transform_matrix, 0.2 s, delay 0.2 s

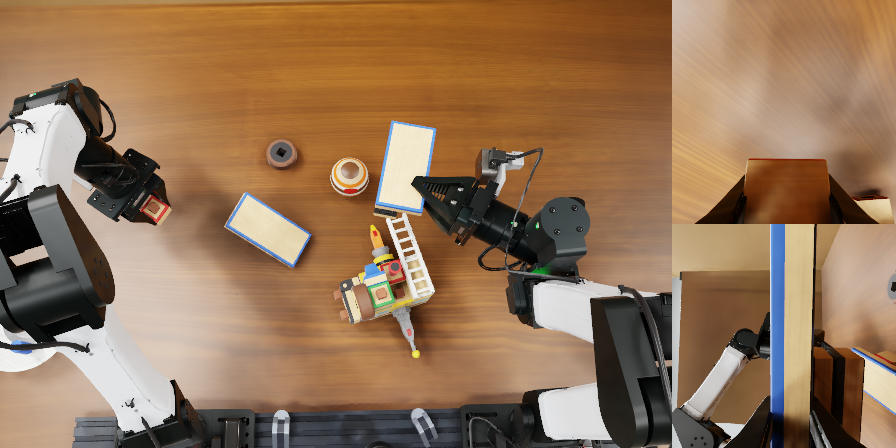R 318 -89 181, 50 87 -1, -1 -1 -100, 16. L 334 309 58, -16 -30 -94, 82 -57 4, 31. Camera 33 30 903, 31 0 -95, -2 -100 0
right matrix: 0.869 -0.013 0.495 0.318 -0.495 -0.008 0.869 -0.089 -0.008 -1.000 -0.013 0.181; gripper: 0.016
left matrix: 0.546 0.822 -0.161 0.334 0.767 -0.568 -0.299 0.309 -0.337 0.040 -0.941 0.058; gripper: 0.031

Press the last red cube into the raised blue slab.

right matrix: 0.869 -0.014 0.495 0.318 -0.495 -0.008 0.869 -0.089 -0.008 -1.000 -0.014 0.182; gripper: 0.005
left matrix: 0.711 0.703 -0.006 0.343 0.701 -0.710 -0.070 0.312 -0.054 0.046 -0.998 0.072; gripper: 0.021
